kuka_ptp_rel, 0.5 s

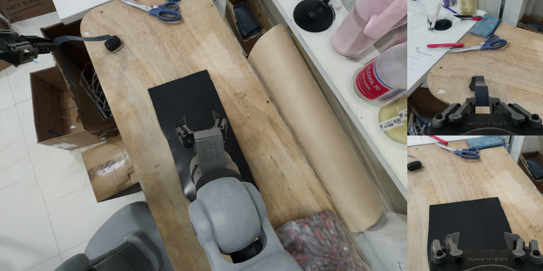R joints 40 66 -82 96 113 -27 13, 564 125 110, 43 59 -69, 81 -59 0, 70. L joints 43 43 13 -122 -127 17 -9, 442 491 167, 72 9 -69, 14 -99 1, 21. Camera 448 -1 622, 16 15 -97, 68 -73 0

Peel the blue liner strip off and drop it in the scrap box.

R: PTP_REL {A1 2.29, A2 0.81, A3 -2.75, A4 -0.03, A5 1.71, A6 1.96, A7 -0.87}
L: PTP_REL {A1 2.79, A2 -4.10, A3 7.81, A4 5.00, A5 -1.97, A6 -4.81, A7 -5.01}
L: GRIP(14.5)
